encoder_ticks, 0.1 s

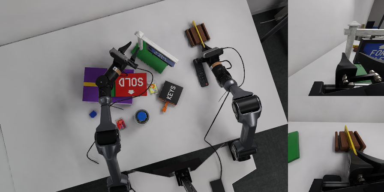R joints -2 123 -58 -13 -36 10, 529 -283 35, 89 9 -44, 10 -100 -1, 5. L joints -9 132 -101 75 -44 -61, 585 61 167, 62 -77 -18, -78 -62 0, 39. Camera 223 105 1470, 10 -2 -99, -27 -96 -1
2028,3448,1386,1905,1636,2160,5,1942,3553,900,2903,1547,1351,39

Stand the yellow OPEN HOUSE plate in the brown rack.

2028,3448,1386,1905,1636,2160,0,1942,3554,900,2903,1547,1351,40
